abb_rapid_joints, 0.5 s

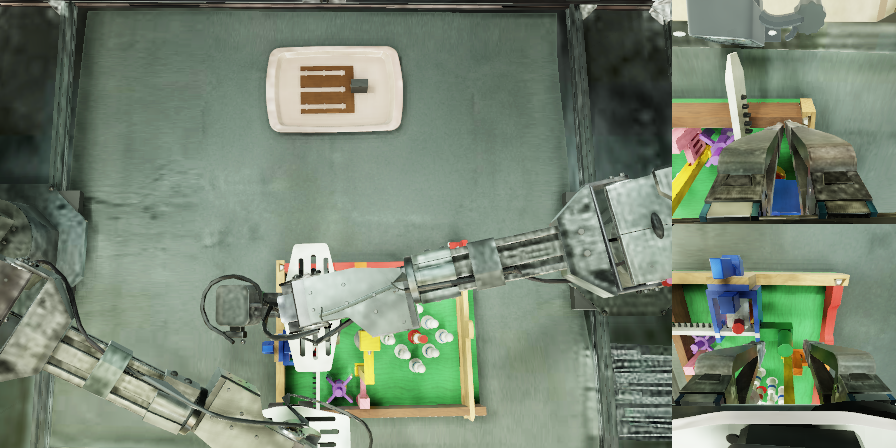R joints 11 28 -16 0 77 10, -93 7 105, 0 0 -100, 100 3 0, 37. L joints -30 31 -12 0 69 59, -240 41 58, 0 0 -100, -1 100 0, 0. Camera -116 -4 858, 18 -2 -98, 0 -100 2
T_ROB_R: MoveAbsJ [10.6,28.2,-15.7,0.0,77.2,9.8], vmax, fine, tool0;
T_ROB_R: g_MoveTo 37.2;
T_ROB_L: MoveAbsJ [-30.1,31.4,-11.6,0.3,69.2,58.8], vmax, fine, tool0;
T_ROB_L: g_MoveTo 0.0;

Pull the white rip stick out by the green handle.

T_ROB_R: MoveAbsJ [10.6,28.4,-15.4,0.1,76.7,10.0], vmax, fine, tool0;
T_ROB_R: g_MoveTo 0.0;
T_ROB_L: MoveAbsJ [-29.9,33.2,-10.8,0.1,69.0,59.0], vmax, fine, tool0;
